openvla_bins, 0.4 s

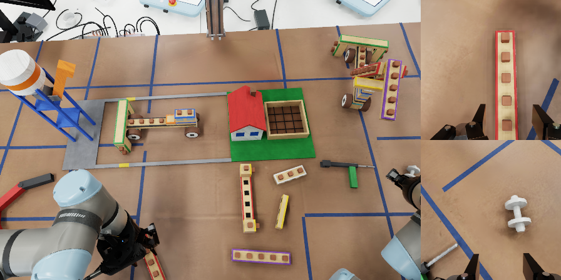R 534 120 758, 30 -3 95, 77 59 -22, 47. L -173 306 712, 25 70 67, -88 45 -15, 52. Camera 828, -5 -41 -91

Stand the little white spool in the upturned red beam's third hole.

138 125 129 133 134 120 139 128 128 128 128 128 128 151
